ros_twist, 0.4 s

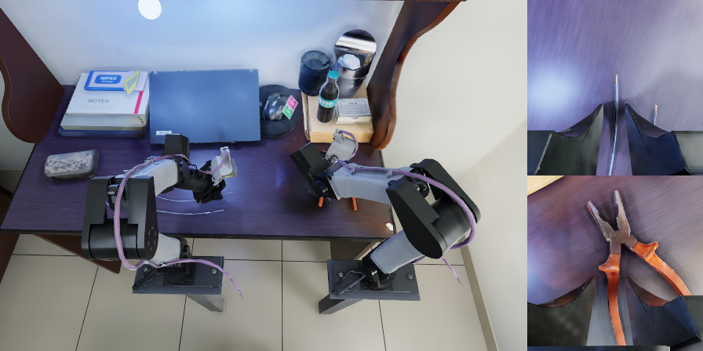R 278 -149 26, 65 -35 -67, -47 -88 1, 36. L 228 171 18, 21 -65 -73, -95 -32 0, 26. Camera -162 29 858, 47 1 -88, 3 -100 0

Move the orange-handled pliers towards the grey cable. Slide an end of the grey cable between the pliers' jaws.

right_twist: {linear: {x: 0.002, y: -0.008, z: 0.000}, angular: {x: 0.00, y: 0.00, z: -0.02}}
right_gripper: {position: 0.000}
left_twist: {linear: {x: 0.001, y: -0.002, z: 0.007}, angular: {x: 0.00, y: 0.00, z: -0.01}}
left_gripper: {position: 0.000}
